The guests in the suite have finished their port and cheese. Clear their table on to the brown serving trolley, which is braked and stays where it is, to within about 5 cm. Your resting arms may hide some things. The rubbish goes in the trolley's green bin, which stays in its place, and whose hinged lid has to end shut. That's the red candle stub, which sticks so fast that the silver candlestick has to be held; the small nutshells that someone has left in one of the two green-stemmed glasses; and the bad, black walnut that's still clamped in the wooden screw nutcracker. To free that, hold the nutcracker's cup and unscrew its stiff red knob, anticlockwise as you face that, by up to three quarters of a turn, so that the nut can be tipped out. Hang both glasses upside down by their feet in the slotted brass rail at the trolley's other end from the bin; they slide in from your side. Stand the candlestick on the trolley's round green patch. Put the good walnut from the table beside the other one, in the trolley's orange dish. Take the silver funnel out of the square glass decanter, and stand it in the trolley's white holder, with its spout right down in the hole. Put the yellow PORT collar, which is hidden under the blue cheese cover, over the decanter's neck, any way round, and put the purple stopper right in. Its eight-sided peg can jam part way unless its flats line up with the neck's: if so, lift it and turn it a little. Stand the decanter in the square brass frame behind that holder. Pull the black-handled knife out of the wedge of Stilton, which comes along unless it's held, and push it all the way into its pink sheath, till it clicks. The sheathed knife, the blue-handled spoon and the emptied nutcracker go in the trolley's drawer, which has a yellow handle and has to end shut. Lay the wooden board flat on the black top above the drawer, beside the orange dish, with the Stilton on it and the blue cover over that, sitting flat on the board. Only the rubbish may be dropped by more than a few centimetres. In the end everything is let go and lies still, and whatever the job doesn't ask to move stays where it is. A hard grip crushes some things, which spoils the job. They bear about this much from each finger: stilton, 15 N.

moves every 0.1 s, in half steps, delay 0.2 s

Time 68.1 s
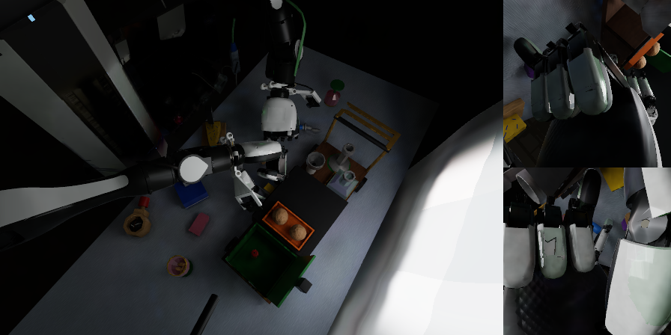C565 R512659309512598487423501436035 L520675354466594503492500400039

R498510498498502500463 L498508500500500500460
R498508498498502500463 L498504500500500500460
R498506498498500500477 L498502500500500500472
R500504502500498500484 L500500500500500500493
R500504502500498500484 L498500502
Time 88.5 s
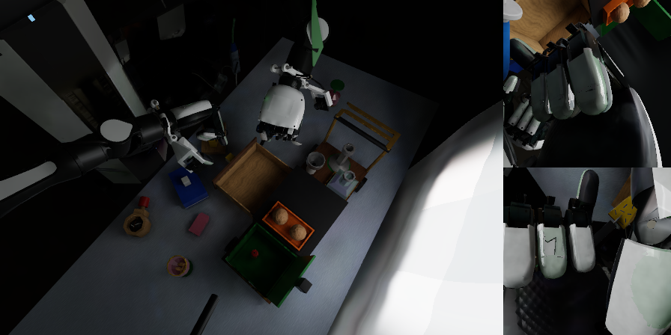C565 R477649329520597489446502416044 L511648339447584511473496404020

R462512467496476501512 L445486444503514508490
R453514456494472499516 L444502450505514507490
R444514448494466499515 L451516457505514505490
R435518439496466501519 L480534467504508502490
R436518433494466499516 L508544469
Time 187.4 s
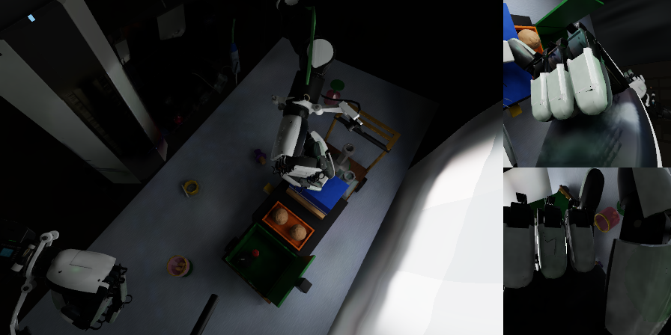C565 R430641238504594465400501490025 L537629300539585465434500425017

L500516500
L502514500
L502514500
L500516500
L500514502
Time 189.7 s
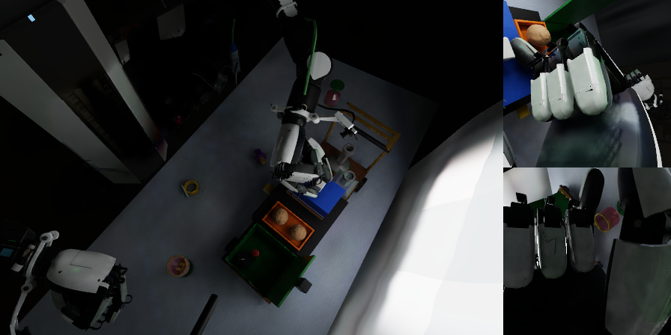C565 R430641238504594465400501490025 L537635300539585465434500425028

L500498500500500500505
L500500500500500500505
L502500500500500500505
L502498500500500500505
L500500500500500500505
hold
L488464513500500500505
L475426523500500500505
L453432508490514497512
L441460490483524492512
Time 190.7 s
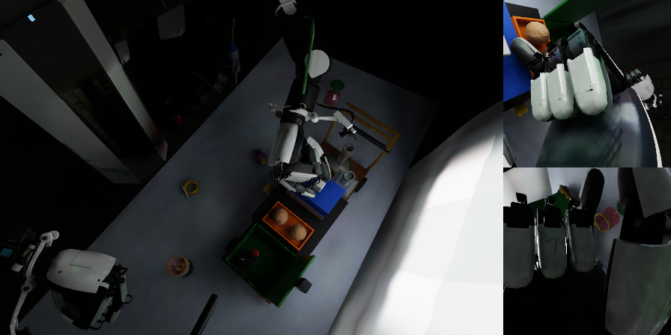C565 R430641238504594465400501490025 L534631301537587467433501425030

L447496491489522494510
L438512482492522499514
L435516473490522499512
L426520466490524497510
L445518477494518499507
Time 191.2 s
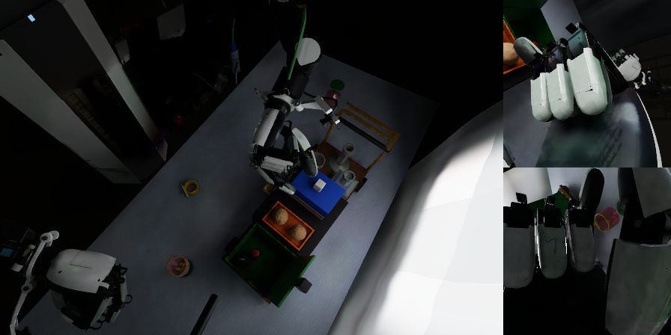C565 R430641238504594465400501490025 L523626298537579451422497437041

L447522475494518499514
L443526472490520499513
L435534469490522499511
L447526475494516499507
L445530477492516499513
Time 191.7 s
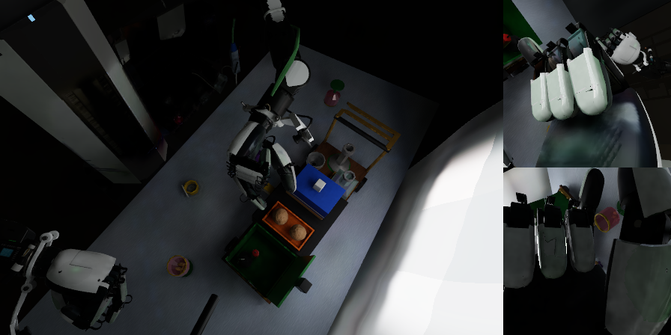C565 R430641238504594465400501490025 L510630291530573439413496452051

L441534474488516498512
L435546473490518499510
L446536479494516499507
L446534481492516501506
L442536480488516498506
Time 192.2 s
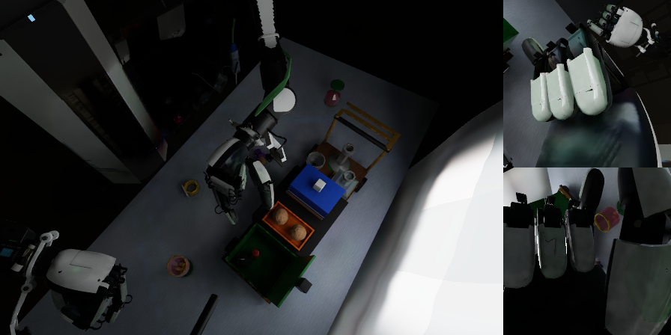C565 R430641238504594465400501490025 L497638285524567430407495464058

L434546479488516498505
L446536483492514499505
L442534482492514501505
L440536482488514498505
L434546483486514498500
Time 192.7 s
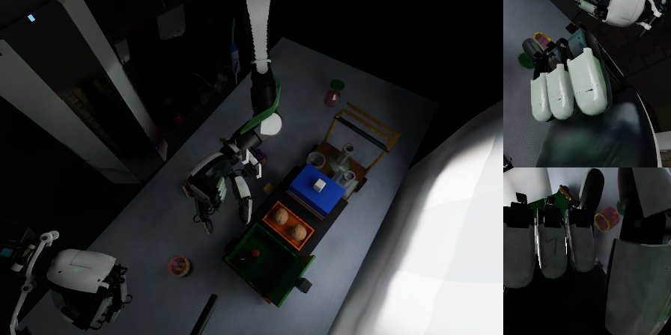C565 R430641238504594465400501490025 L486645281517559421403495476059

L445536487492512499500
L443536487492512501500
L440536484486512498500
L438540482484512498500
L443536489490510499500
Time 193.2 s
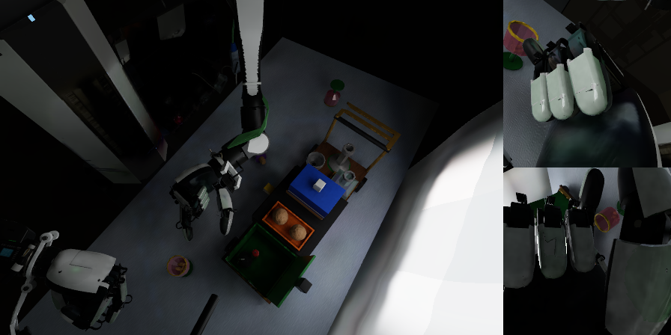C565 R430641238504594465400501490025 L475652278511549413401497485060

L449528485490508501500
L458520482490506499500
L466520483492506499500
L470516486492506499500
L473514488492504499500
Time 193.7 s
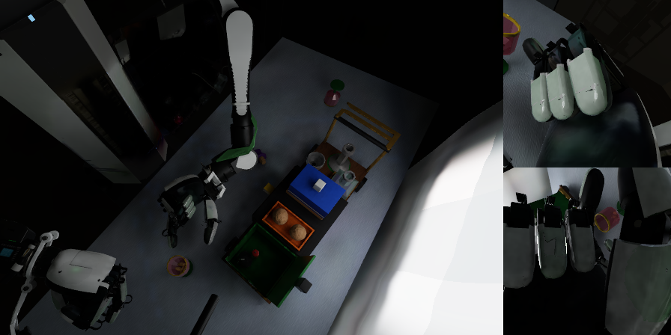C565 R430641238504594465400501490025 L465659274507541409400498492060

L479512491494502499500
L481510493496502499500
L483508494496504499500
L485508494
L485510494496502499500
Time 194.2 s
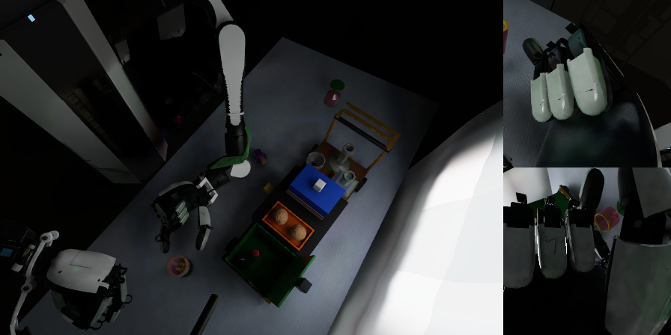C565 R430641238504594465400501490025 L460661272505536407400499494060

L488506496
L492504499
L496502499
hold
hold
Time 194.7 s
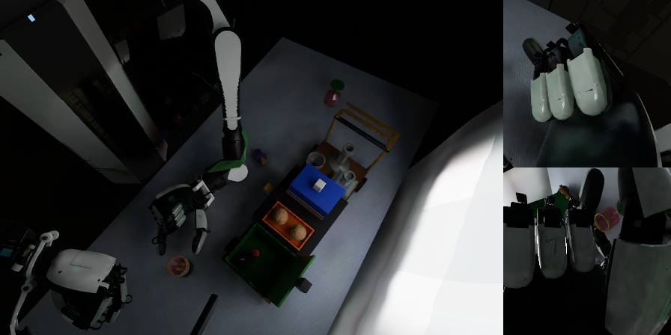C565 R430641238504594465400501490025 L458662271504534406400500495060

hold
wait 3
L500500486
L502500472
L500498466
L500494472
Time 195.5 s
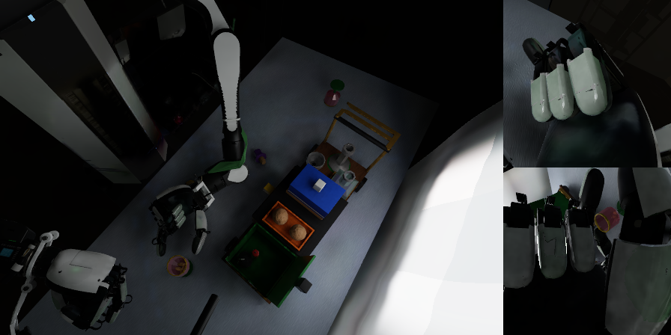C565 R430641238504594465400501490025 L459663270504535407400499495060

L497492477
L498496482
L499496480
L501494480
L500494486
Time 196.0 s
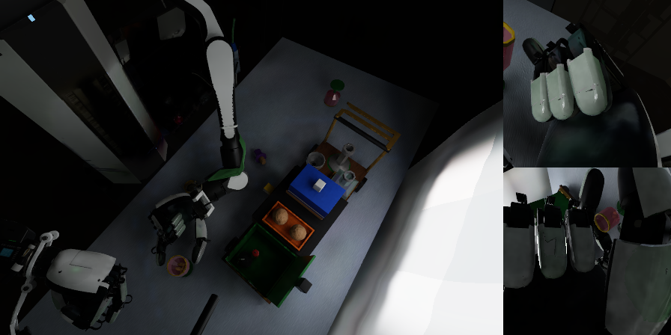C565 R430641238504594465400501490025 L459663265504535406400499495060

L500496488
L500496486
L500496488498500498460
L499494492498500498460
L498496498500500500460
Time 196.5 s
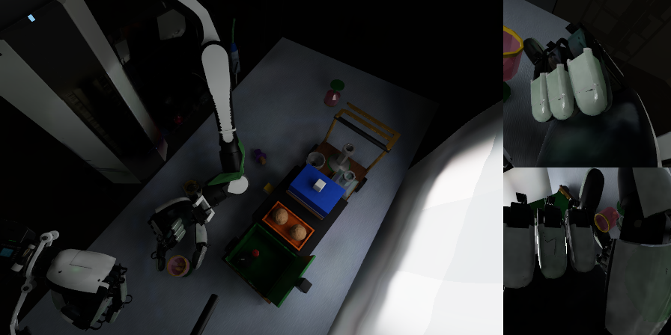C565 R430641238504594465400501490025 L459663262505535406400500495053

L500496498500500500460
L500496498500500500460
L502496498500500500460
L500496498
hold
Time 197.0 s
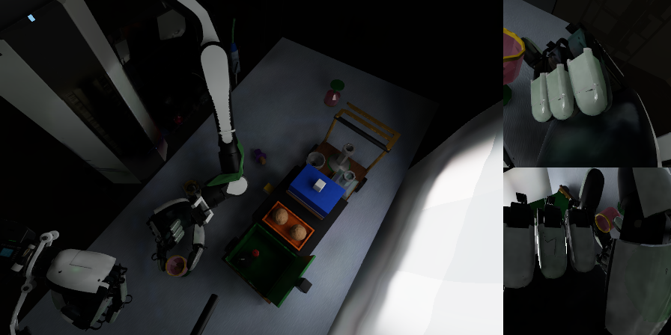C565 R430641238504594465400501490025 L458663262504535406400500495043

hold
hold
hold
hold
hold
